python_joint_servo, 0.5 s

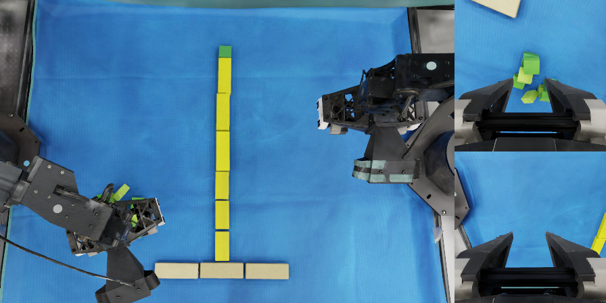R joints -8 -17 35 0 72 -98, 41 -220 164, 0 -1 -100, 0 100 -1, 47. L joints -23 3 32 -2 55 47, -129 177 73, -1 3 -100, -36 93 3, 47. Camera -158 8 801, 23 -2 -97, 0 -100 2
right.servo_j([-0.139, -0.297, 0.613, -0.003, 1.263, -1.709])
right.gripper.move(0.047)
left.servo_j([-0.397, 0.061, 0.559, -0.034, 0.967, 0.824])
left.gripper.move(0.047)

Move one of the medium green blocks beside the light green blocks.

right.gripper.move(0.048)
left.servo_j([-0.402, 0.080, 0.562, -0.040, 0.957, 0.822])
left.gripper.move(0.048)
